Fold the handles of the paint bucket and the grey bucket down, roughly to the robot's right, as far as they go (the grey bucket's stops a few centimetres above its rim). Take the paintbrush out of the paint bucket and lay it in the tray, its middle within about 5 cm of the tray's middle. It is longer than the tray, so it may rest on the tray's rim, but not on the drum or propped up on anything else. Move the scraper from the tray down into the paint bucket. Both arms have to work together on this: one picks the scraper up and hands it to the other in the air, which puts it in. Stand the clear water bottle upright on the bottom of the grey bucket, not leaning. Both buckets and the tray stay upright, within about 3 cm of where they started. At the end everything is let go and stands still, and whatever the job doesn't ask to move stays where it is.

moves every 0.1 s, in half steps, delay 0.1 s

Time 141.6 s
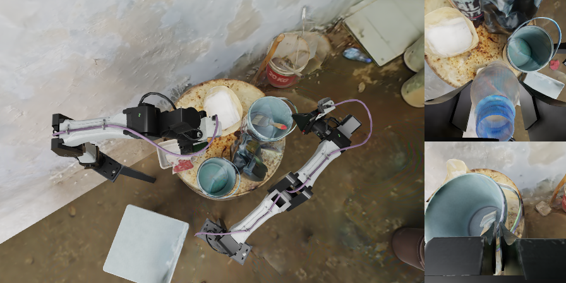C577 R581742332443526578581530550003 L491707295561579502506498400067

L547484391500518503490
L544496409500514503490
L529502442500508503490
L521502466
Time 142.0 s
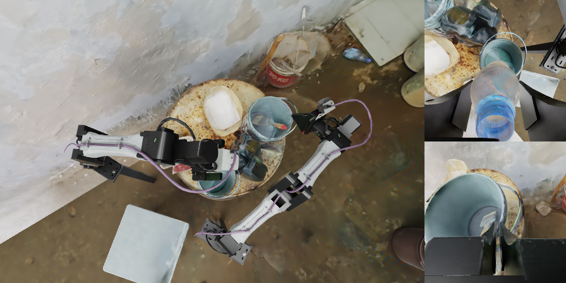C577 R581742332443526578581530550003 L502705274562578493491498400067

L504496491
L495488504
L487486508
L487486508
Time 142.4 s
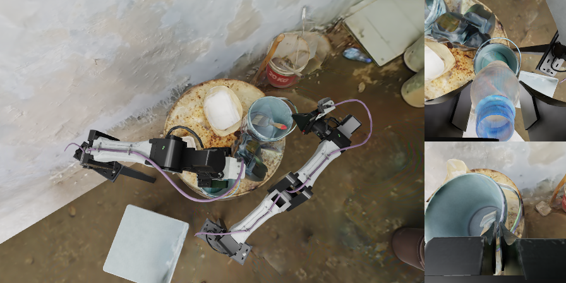C577 R581742332443526578581530550003 L505707271561579492490498401067

L490484508
L490484508
L491486506
L494492505
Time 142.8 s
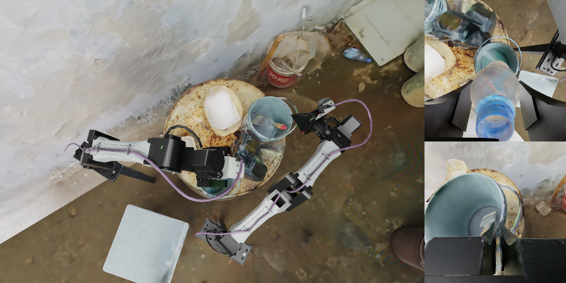C577 R581742332443526578581530550003 L504706271561579493491498400067

L495494504
L498492503
L500494503
L500494503
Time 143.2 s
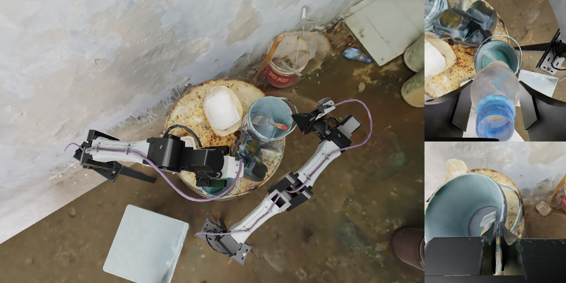C577 R581742332443526578581530550003 L504706271560580494492498400067

L502496501
hold
hold
hold
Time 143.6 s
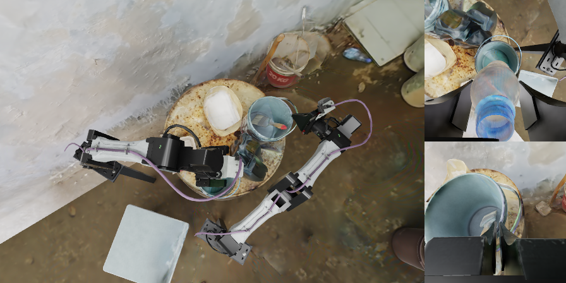C577 R581742332443526578581530550003 L504705271561579493492498400067

hold
L502516501
L504530501
R496490495498500503500 L507560500
R493480493495500507500 L513564499499502492490
R495472494494500505500 L518566498498502482490
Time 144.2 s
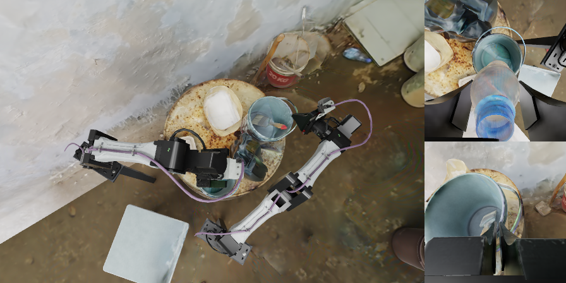C577 R581742332443527578581530550003 L502716272554584494492499400067

R495466494494500505500 L522570496498502479490
R501464496489506505500 L515620496500502490490
R505462496485512504500 L514668498
R507454497474526506500 L500688500503504510490
